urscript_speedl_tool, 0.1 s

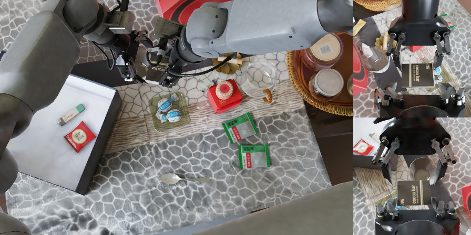R -33 1044 391, -33 94 7, 21 1 98, 70. L -67 1037 399, 46 88 -10, -21 0 -98, 87. Camera 1200, 0 97 25, 100 0 0

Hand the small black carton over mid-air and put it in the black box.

speedl(in_tool([0.000, 0.000, 0.000, 0.00, 0.00, 0.00]), a=5) # right
rq_move(97) # right
speedl(in_tool([0.007, -0.002, 0.029, 0.00, 0.00, 0.00]), a=5) # left
rq_move(1) # left
